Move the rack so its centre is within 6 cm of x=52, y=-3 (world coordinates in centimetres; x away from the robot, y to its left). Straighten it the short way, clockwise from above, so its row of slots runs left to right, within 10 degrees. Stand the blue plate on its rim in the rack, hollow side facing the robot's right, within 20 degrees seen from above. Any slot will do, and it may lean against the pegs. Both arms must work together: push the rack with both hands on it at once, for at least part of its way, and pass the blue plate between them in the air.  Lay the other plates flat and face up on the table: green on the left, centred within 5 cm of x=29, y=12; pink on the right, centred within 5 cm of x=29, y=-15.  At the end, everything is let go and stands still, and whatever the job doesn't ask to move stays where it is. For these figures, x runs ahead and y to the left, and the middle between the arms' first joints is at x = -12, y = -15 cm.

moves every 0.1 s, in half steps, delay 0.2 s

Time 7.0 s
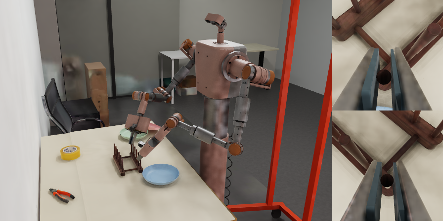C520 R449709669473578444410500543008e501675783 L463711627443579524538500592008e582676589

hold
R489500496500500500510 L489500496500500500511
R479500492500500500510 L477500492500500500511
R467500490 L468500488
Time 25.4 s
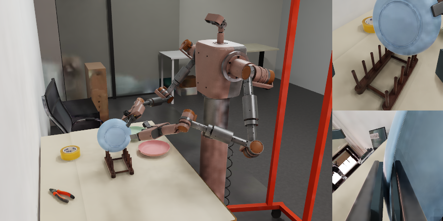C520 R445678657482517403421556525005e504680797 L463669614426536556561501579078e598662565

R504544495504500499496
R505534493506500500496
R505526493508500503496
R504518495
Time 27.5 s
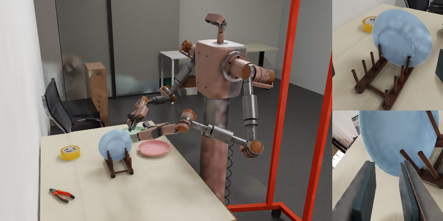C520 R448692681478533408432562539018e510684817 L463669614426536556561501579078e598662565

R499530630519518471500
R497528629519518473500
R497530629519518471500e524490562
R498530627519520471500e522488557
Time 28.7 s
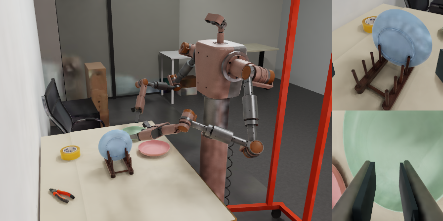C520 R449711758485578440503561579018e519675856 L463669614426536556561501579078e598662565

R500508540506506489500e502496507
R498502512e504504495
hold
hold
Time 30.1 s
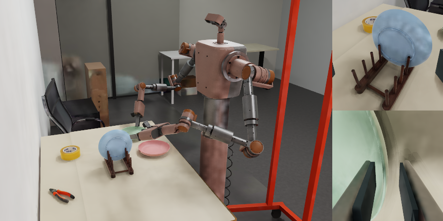C520 R449724765490583445515555582018e521675855 L463669614426536556561501579078e598662565

R498510493
R499504497
hold
hold
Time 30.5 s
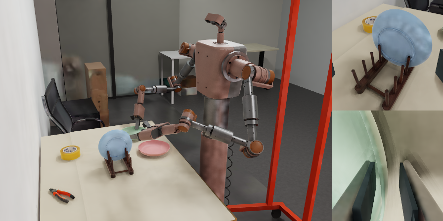C520 R449727763490583445515555582018e521677853 L463669614426536556561501579078e598662565

hold
R500500500500500500482
R500500500500500500482
hold
hold
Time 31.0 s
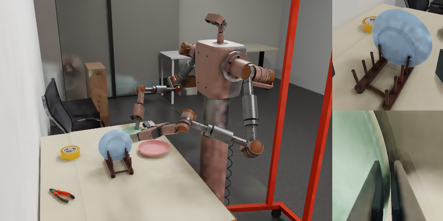C520 R449727763490583445514556582005e521677853 L463669614426536556561501579078e598662565

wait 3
R505486498
R510474497
R517462489
R523452479
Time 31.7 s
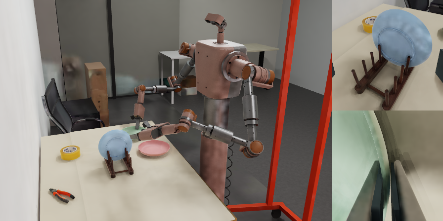C520 R450726763490583446515555582005e521677853 L463669614426536556561501579078e598662565

R532456452
R537462428
R545472406499496502496
R551478389499494504496
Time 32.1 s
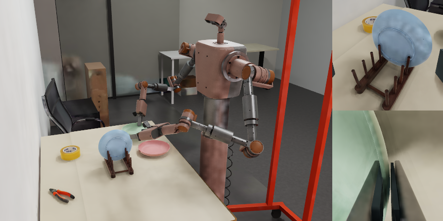C520 R454718757490584446516555582004e520677851 L463669614426536556561501579078e598662565

R554480381
R555480379
R554482381498496499496e501526398
R555482378496494499496e507522394
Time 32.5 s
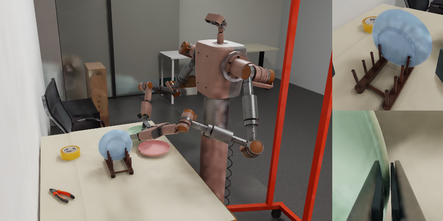C520 R465714735490584446514555582004e518682836 L463669614426536556561501579078e598662565

R555484378
R554488381
R555494379497496501496
R555500379
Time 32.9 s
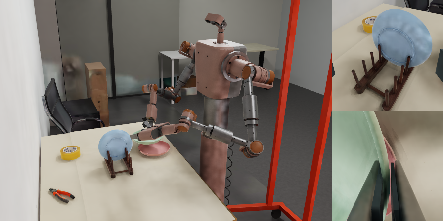C520 R475711711491583445513556582004e518686816 L463669614426536556561501579078e598662565

R557504380
R557506380497496501496
R556508382
R555510384500496500496
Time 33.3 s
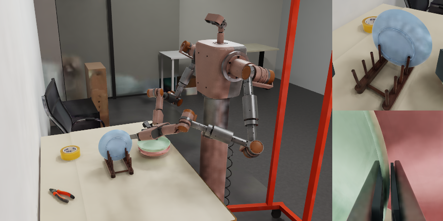C520 R486712687492582444511557582004e521686797 L463669614426536556561501579078e598662565

R555510386
R554510388
R547522400498496499496e492472433
R544526408e485472443
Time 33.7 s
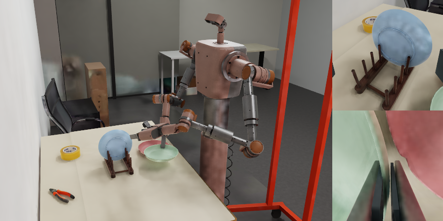C520 R497715663492582444510557582004e524683780 L463669614426536556561501579078e598662565

R533536433
R528540446
R519536466e472484483
R509530482e469488493
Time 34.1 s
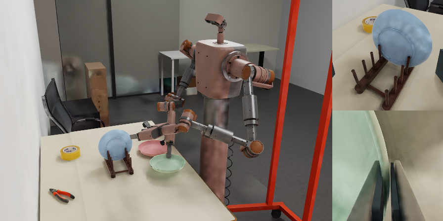C520 R504721646493582443509558581004e523678769 L463669614426536556561501579078e598662565

R503520492
R501514496
R501506498
Re489496500
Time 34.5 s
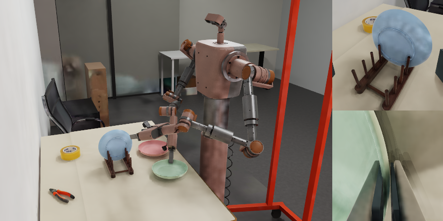C520 R507726642493582443508558581004e519676767 L463669614426536556561501579078e598662565

Re489496500
hold
hold
hold
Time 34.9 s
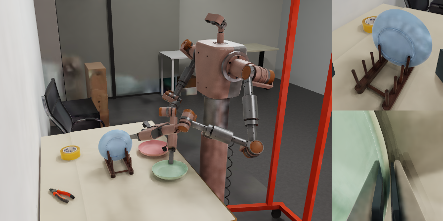C520 R507727642494582443508558581004e518676767 L463669614426536556561501579078e598662565

R500500500500500500515
R499498502500500500515
R502490507500500500506
R502482513
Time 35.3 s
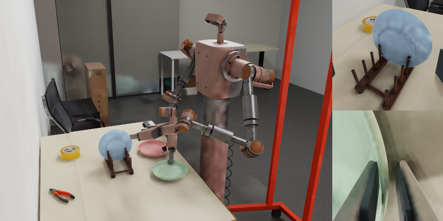C520 R507727642494582442508558581016e518676767 L463669614426536556561501579078e598662565

R500464528e477504521
R498448540e470504529
R489436558
R485430569
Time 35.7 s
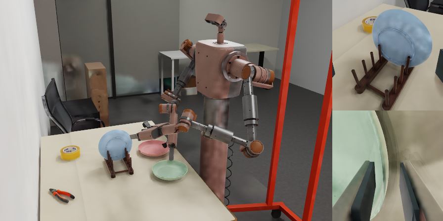C520 R507721646494582442509558581018e516676770 L463669614426536556561501579078e598662565

R483440564
R482450555
R489474530e476496519
R497490509e483496506
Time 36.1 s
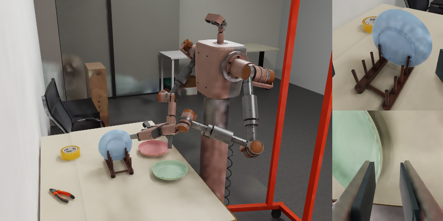C520 R505709659494582442508558581018e510678778 L463669614426536556561501579078e598662565

R499500502
hold
hold
hold
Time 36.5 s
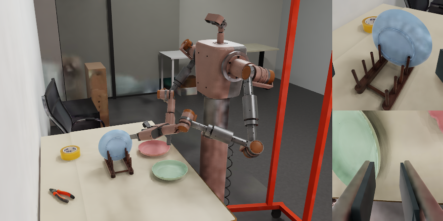C520 R504707661494581442508558581018e508678780 L463669614426536556561501579078e598662565

hold
hold
hold
hold
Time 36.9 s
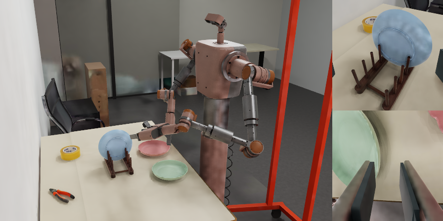C520 R504707661494581442508558581018e508678780 L463669614426536556561501579078e598662565

hold
hold
hold
hold
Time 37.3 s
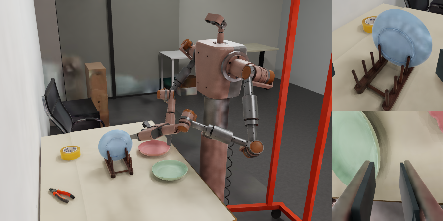C520 R504707661494581442508558581018e508678780 L463669614426536556561501579078e598662565

hold
hold
hold
hold
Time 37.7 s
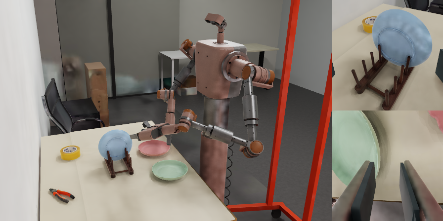C520 R504707661494581442508558581018e508678780 L463669614426536556561501579078e598662565

done
